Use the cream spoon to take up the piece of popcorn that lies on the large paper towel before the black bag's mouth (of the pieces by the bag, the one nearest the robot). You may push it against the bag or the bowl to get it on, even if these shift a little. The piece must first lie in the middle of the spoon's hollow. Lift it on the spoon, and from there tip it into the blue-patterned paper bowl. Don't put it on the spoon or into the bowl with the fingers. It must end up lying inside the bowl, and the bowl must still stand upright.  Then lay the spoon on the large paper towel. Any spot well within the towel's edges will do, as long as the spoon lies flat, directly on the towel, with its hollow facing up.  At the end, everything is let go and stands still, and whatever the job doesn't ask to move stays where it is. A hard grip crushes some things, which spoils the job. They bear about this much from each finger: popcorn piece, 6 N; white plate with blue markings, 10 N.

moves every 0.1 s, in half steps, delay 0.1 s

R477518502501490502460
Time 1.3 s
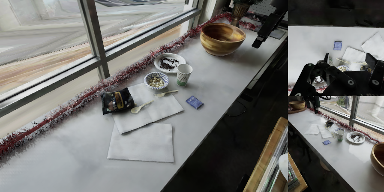C548 R600575374489599493431488428089e672500278

R453538506501480502460
R434554507503470503460
R423566510503466505462
R418568513501464504472
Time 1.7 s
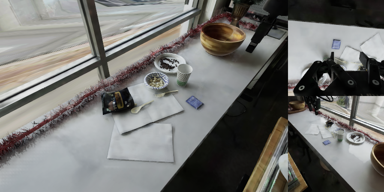C548 R593581374489599495439489421055e670499281

R420566513500464506482
R420566513500464506493
R419564515500462506500
R421564516500464506500
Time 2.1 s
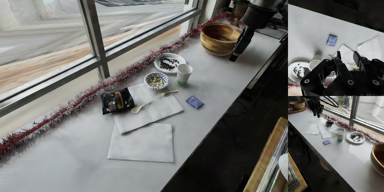C548 R582590375488599494454489412037e665496289

R421564516502464507500
R419562517502464507500
R418560519502464507500
R418560521500462506500
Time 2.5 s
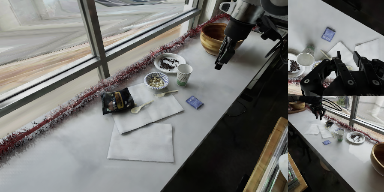C548 R571600375487599494470490405037e657495297

R415560522500462506500
R415560524501464504500
R414560526503464505500
R412562526503464505500
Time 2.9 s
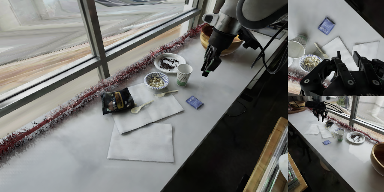C548 R560609376486599492487491401037e646495304

R412562526502464507500
R412562526502464507500
R410564525503462505500
R412562526503462505500
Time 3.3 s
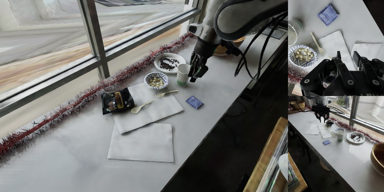C548 R550618378485598491505492400037e635497310

R408564525503462505500
R406566524504464507500
R406564524504464507500
R407566522504464507500
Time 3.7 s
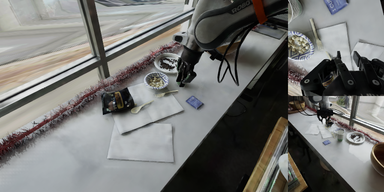C548 R539627379485598490522494403037e623501316

R405566522502462507500
R406564524502464507500
R406566526502464507500
R405568528504464507500
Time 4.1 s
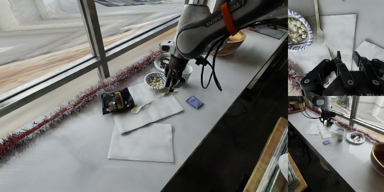C548 R528636380485598489539496408037e612508321

R408568526504466507500
R412572526502470507500
R416574525500474508500
R425572525500478508500
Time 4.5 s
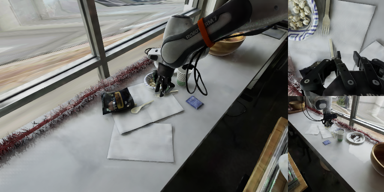C548 R517646381486598489553498415037e603515325

R439554525500484506500
R450548522500490506500
R457540519500494506500
R462536517498496506500
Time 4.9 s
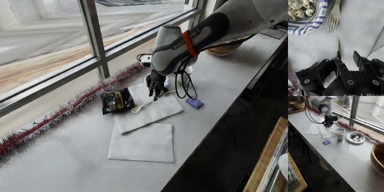C548 R511654382486598488558499419037e597522329

R467534516498496506500
R469530514498498506500
R472524513498498506500
R472522511498498506500
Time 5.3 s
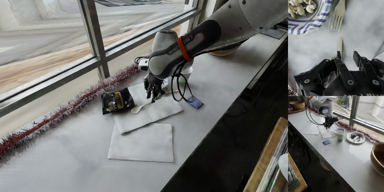C548 R509659383486598488559499419037e594526330

R474520512498498506500
R474518512498498506500
R476516512498498506500
R478512511498498506500
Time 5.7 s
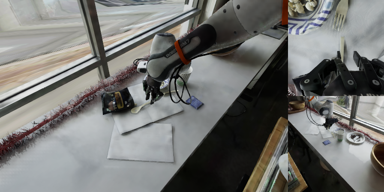C548 R508661383486598488559499419037e593528331

R480506511498498506500
R483504510498498506500
R483502510498498506500
R487502509
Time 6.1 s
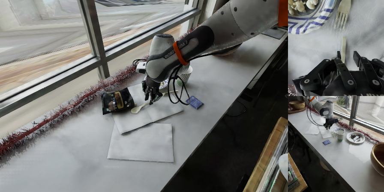C548 R507662383485598488559499419037e592529332

R490502506
R495502503
hold
hold
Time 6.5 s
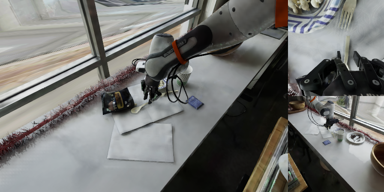C548 R505662385484598487560500420037e592530333

hold
hold
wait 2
R503504497500500500490
R503510497500500500490
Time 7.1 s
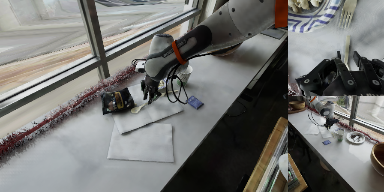C548 R505662384484598487560499420036e592531333

R504510495500500500492
R504516495
R504518493
R504516495
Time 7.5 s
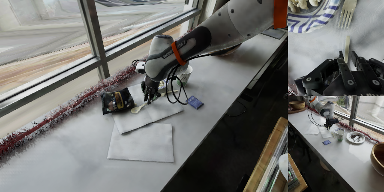C548 R505664384484598487560499420027e591531333

R504518495502502501500
R506518493
R506516493
R506514493
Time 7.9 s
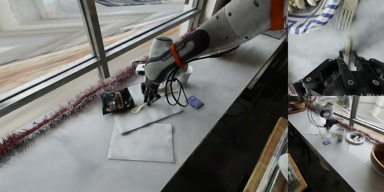C548 R505666384483598488559500419027e591532333

R508514494
R507512496
R507516496
R507520496
R507522496
R507526496
R500500500
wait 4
R502500499500500500473
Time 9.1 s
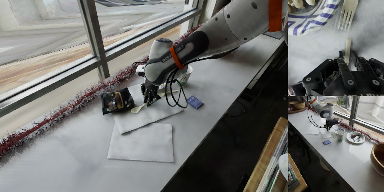C548 R505667384483598488559500419027e590533334

R502498499500500500473
R502498499500500500474
R504500499500500500485
R504500499500500500491
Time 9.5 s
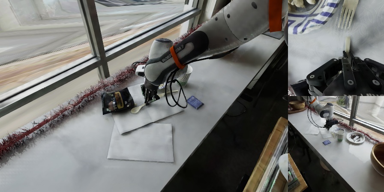C548 R505667383483598488559500419009e590533334

R504500499500500500491
R504500499500500500491
R504500499
R504500499
R504500499
R504500499
R504500499
R504500499
R504500499
R504498499
R513484491502508494491
R520468481503516490491
R524464471501530488491
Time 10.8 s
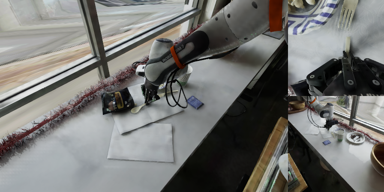C548 R505667383483598488558500418009e591531333

R524460465502540486491
R523466461497546487491
R522472458495552488491
R520478458494554490491
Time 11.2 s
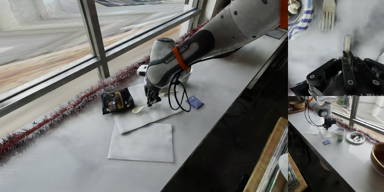C548 R509664378487598489541495409009e592528329

R517482459492556492491
R512482458492558492491
R507480458492558492491
R501478457491560493491
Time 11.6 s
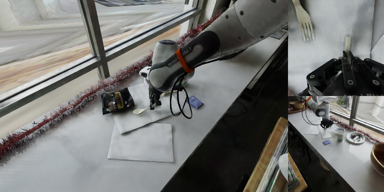C548 R512664372488599488517490402009e592525325

R498478456491560493491
R493476457491560493491
R491476456491558493491
R489476458491558493491
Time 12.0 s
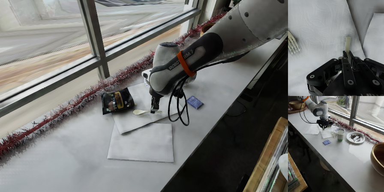C548 R512663366489598486490485402009e592523321

R484476458491558493491
R481476462491560493491
R477476463491560493491
R474480468491558495491
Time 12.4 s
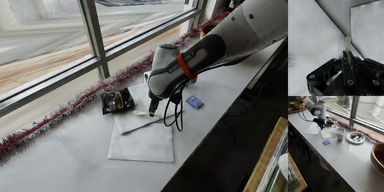C548 R510662360488598485464482409009e592522318

R473482472491552495491
R474486480492542498491
R474488489494536498491
R473490493494532500491
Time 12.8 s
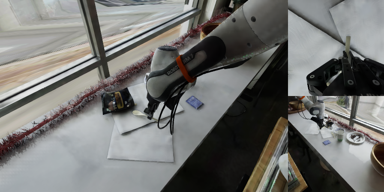C548 R508661356487598484446479418009e591521316

R470492496496530501491
R466496497496530501491
R464498496496526501491
R468498497498520499491
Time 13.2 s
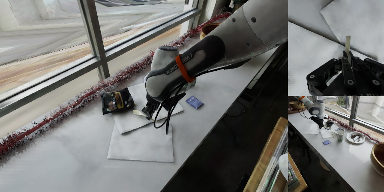C548 R506661356485597483437477426009e591521316

R471498500498514499491
R472500503500510500491
R472500503500508500491
R474500503500508500491
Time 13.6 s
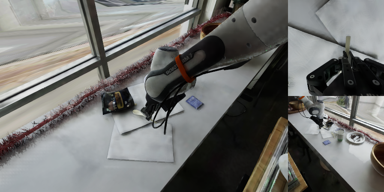C548 R506661355484597483435477428009e591522315

R474500503500508500491
R477500502500506500491
R483502502
R492502500
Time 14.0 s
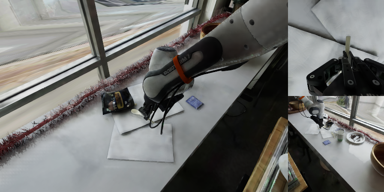C548 R503660356483597484433477430009e590523315

hold
hold
R504496499
R505496497
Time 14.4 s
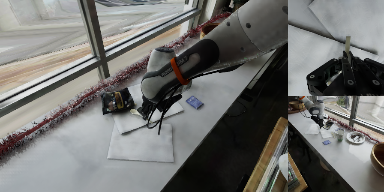C548 R502661356484597484432477430009e589523314

R503496497
R503496497
R502496499
R502496499
R502496499
R502496499
R502496499
R502496499
R502496499
R502496499
R502498499
hold
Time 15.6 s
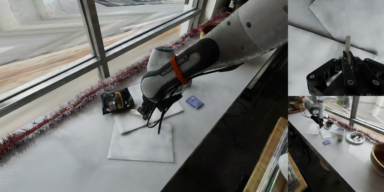C548 R502661356484597483432477430009e589523314

hold
hold
hold
hold
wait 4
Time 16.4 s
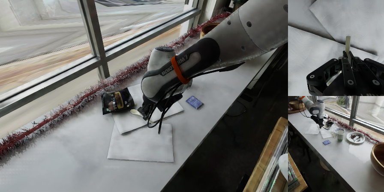C548 R503661356484597483433476430009e589523315

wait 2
R491502510
R480506519500504500491
R472508527
R462510533
R464514534
R468520533
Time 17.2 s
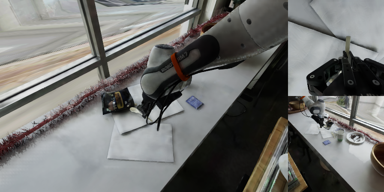C548 R501659358482597483432475431009e589524316

R483524533
R495522534
R507520535
R512518539
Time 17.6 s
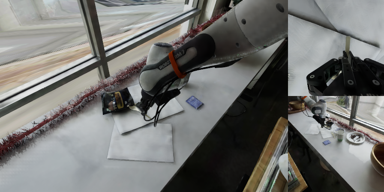C548 R501660362482597483431475432009e588525317

R517516538
R521516537
R521516535
R523514531
